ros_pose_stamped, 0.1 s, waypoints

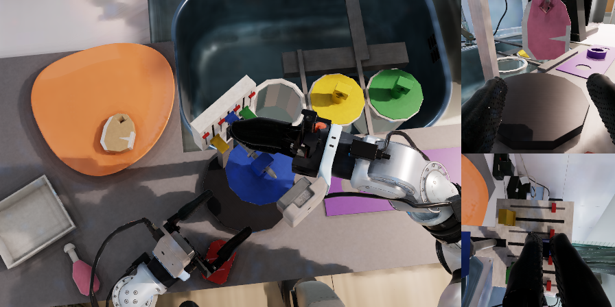R 326 -18 265, 56 82 -12, 6 10 99, 8. L 262 26 77, 44 -90 4, -90 -44 0, 69. Camera 163 45 803, 25 -7 -97, -28 -96 0
right_pose: {position: {x: 0.3264, y: -0.0183, z: 0.2652}, orientation: {x: 0.217, y: 0.717, z: 0.633, w: 0.196}}
right_gripper: {position: 0.0084}
left_pose: {position: {x: 0.2624, y: 0.0264, z: 0.0769}, orientation: {x: 0.588, y: -0.365, z: 0.612, w: 0.383}}
left_gripper: {position: 0.0685}

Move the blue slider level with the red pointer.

right_pose: {position: {x: 0.3262, y: -0.0185, z: 0.2681}, orientation: {x: 0.221, y: 0.714, z: 0.638, w: 0.188}}
right_gripper: {position: 0.0077}
left_pose: {position: {x: 0.2629, y: 0.0257, z: 0.0777}, orientation: {x: 0.586, y: -0.366, z: 0.613, w: 0.384}}
left_gripper: {position: 0.0696}
